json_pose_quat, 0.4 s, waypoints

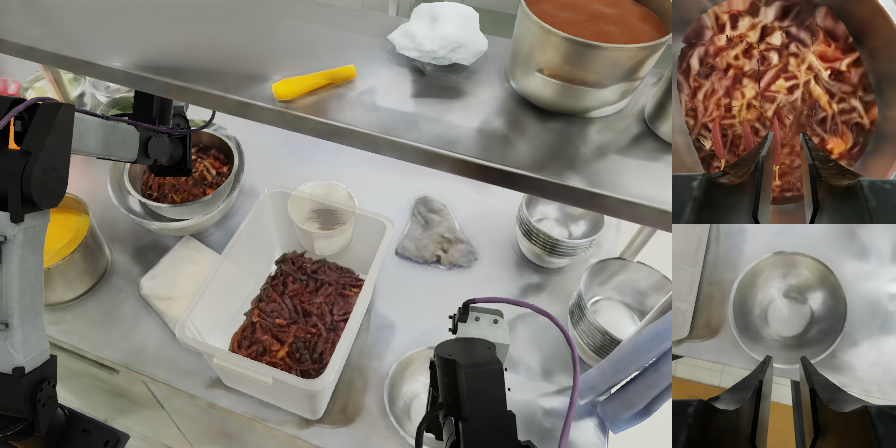R 222 -202 207, 71 16 -68, 21 -98 0, 21. L 530 420 109, 66 23 -72, 34 -94 1, 21. Camera -61 -153 872, 58 23 -78, 37 -93 0
{"right": {"position": [0.222, -0.202, 0.207], "rotation": [0.044, -0.912, -0.097, -0.395], "gripper": 0.021}, "left": {"position": [0.530, 0.420, 0.109], "rotation": [0.062, -0.912, -0.161, -0.371], "gripper": 0.021}}

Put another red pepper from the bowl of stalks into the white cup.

{"right": {"rotation": [0.044, -0.913, -0.098, -0.394], "gripper": 0.022}, "left": {"position": [0.517, 0.427, 0.076], "rotation": [0.075, -0.918, -0.194, -0.338]}}
